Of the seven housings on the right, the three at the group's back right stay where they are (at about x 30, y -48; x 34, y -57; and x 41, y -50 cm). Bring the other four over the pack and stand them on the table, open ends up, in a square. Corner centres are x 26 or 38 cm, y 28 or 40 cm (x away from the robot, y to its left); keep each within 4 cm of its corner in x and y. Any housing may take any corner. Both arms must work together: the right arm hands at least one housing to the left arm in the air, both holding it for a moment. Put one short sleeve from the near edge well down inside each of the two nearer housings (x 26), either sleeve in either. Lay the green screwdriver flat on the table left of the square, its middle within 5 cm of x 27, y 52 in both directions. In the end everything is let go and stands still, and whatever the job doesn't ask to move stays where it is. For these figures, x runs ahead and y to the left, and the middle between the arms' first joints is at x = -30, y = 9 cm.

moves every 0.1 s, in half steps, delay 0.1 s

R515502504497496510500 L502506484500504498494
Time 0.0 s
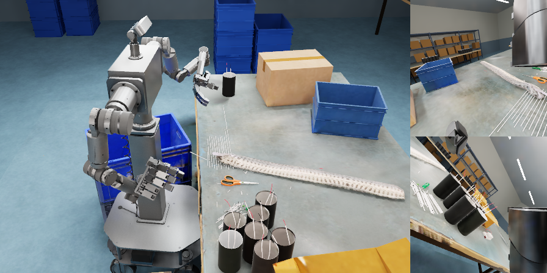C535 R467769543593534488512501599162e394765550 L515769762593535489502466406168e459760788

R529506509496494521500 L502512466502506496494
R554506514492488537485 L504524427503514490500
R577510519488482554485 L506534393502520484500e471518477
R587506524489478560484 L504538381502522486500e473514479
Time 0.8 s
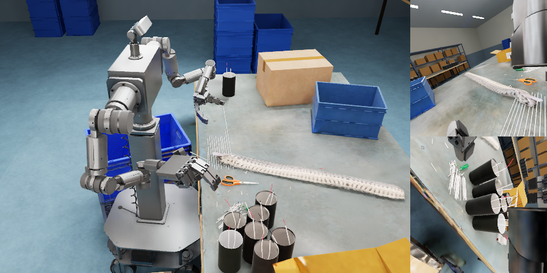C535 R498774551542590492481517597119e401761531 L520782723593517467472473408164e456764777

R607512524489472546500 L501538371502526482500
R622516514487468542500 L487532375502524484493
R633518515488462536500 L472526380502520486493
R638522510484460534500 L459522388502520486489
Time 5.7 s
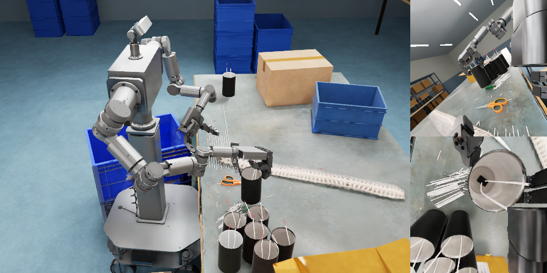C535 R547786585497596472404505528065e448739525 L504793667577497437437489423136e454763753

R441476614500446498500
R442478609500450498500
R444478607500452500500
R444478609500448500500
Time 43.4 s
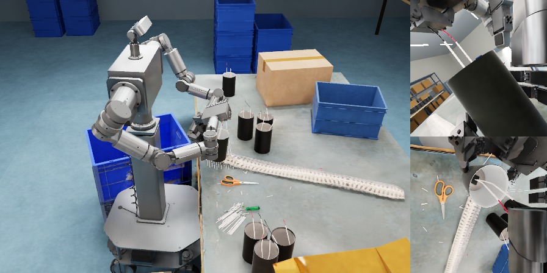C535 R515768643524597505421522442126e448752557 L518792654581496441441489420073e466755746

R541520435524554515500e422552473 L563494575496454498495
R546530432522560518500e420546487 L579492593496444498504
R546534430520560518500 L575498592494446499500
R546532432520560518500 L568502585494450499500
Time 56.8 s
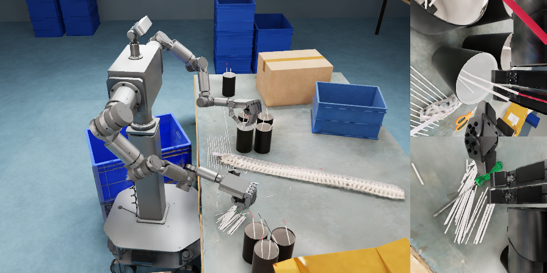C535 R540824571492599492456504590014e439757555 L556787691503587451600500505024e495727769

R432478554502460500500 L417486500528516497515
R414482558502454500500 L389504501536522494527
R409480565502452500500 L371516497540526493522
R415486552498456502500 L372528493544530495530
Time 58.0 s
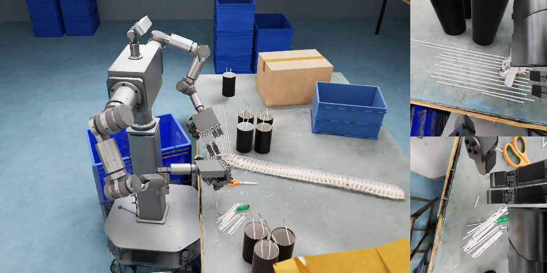C535 R510816593499599490414504551014e425755526 L500815685518589541584508447135e498707752

L496528498e500532514
L498514498
hold
hold
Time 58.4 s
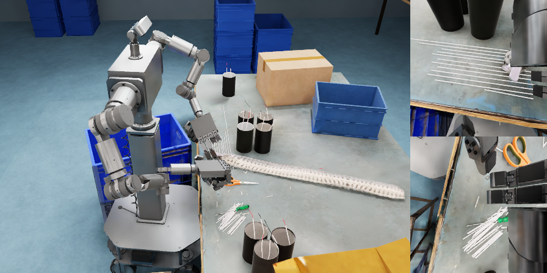C535 R510816593499599490414504551014e425755526 L499819684519588543584509446135e497712751

hold
R511502491500504500500 L500504502
R524502481500510500500 L500510500
R548504464500522500516 L500518500
R567506450500530500516 L498524500
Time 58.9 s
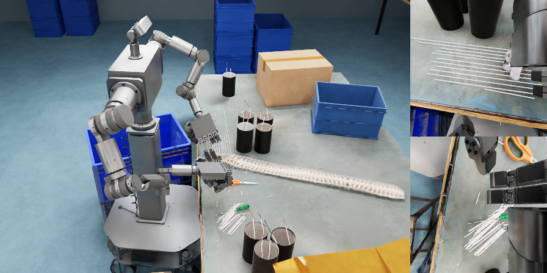C535 R515818588497599489419504558025e426756529 L499821684519588543584508446135e497714751

R571504450500532500516 L496520500e498526514
R571506450500532500511 L498516500e498522516
R572506447500532500520 L500510500
R574504447500532500516 L500506500
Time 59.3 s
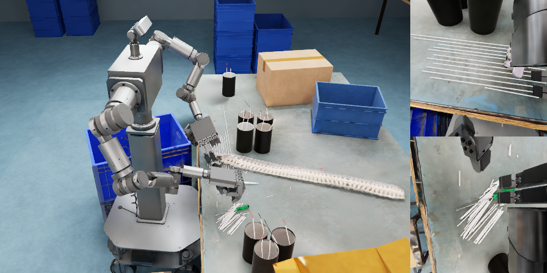C535 R530820576494599490436504577054e432757537 L499824684519589542584508446135e497717752

R552504464500522500500
R532502480500514500500
R517500490500508500500
R504498500
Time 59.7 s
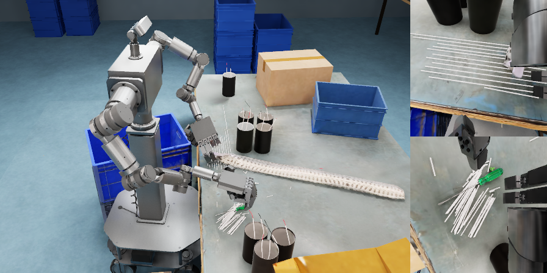C535 R538820570493599491446504584059e437757543 L499824684519589542584508446135e496718752

hold
hold
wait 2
R508504501500498500500
R514508502498496502500
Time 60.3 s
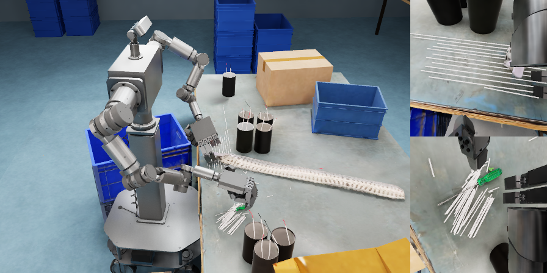C535 R539820570493599491446504584059e439757545 L499824684519589542584508446135e496718752

R524516501494496503500 L496500500
R533522504494494503500 L494500501
R527528505494494503500 L494500503500508500500
R521534504 L492500503500516500500
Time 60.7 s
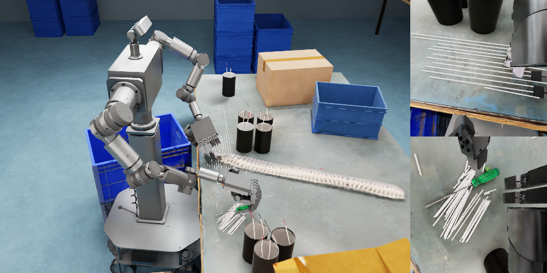C535 R545825570491599488443505582059e442755549 L498824684520589542582508444135e497718753

R508530501 L496498504500522500500
R502524500 L499500508500526500500e506498536
R500516500 L501500510500524500500e504502538
R500508500 L501500508500522500500
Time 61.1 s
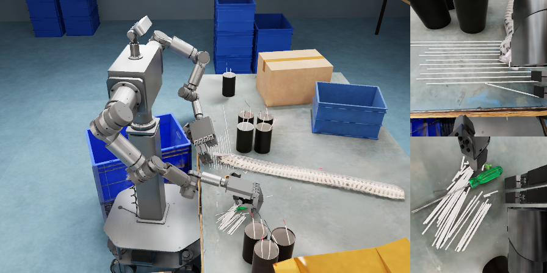C535 R546830571491599487443506582059e444755555 L497824685527589537571509430136e498717758

R500504502 L503500506500524498500
L501500508500524500500
L503500508502522500500
L503500508502520498500
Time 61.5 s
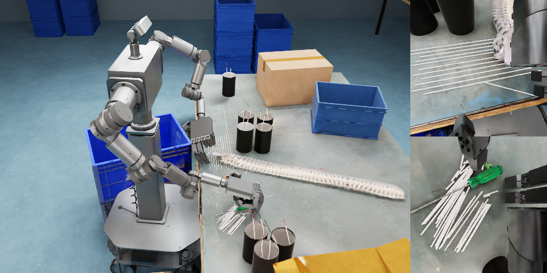C535 R546831571491599486443506582059e444755557 L497824686533589532557509418136e498717763

L502496504500512498500e499506522
L504494502e500506520
L506480497498502500484
L506470499500502500484
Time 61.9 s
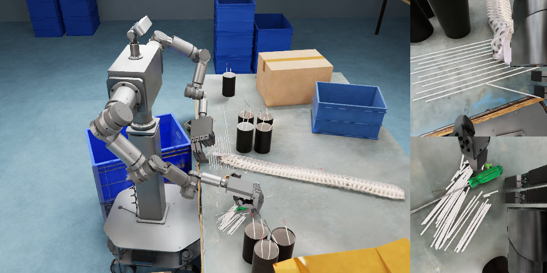C535 R546831571491599486443506582059e444755557 L497822687535589530552508415125e498716766

L511476509
L514482516
L517492522500500500515e498500534
L517498524500500500515e496506537
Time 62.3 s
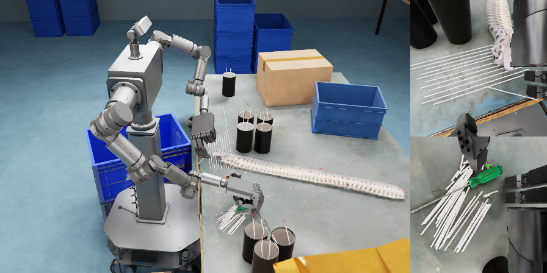C535 R546831571491599486443506582059e444755557 L500818690536588530551509414130e499713770

L514500520500498500505
L510500513
L505500505
hold
